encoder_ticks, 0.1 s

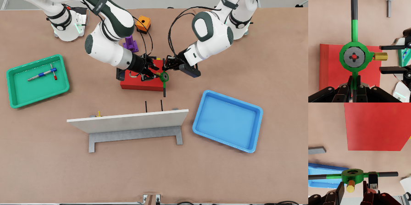R joints 7 22 46 -122 61 163 81, 394 37 192, -3 71 -70, -100 -2 3, 38. L joints -8 7 -40 -140 -88 155 34, 350 80 156, 1 -71 -71, 0 -71 71, 11. Camera 850 35 1043, -33 -1 -94, 0 100 -1
2130,2298,2567,665,2740,3904,2974,38,1961,2125,1590,458,1042,3815,2436,11

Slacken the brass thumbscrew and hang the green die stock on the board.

2150,2305,2553,670,2719,3923,2999,38,1961,2125,1590,458,1042,3814,2436,0
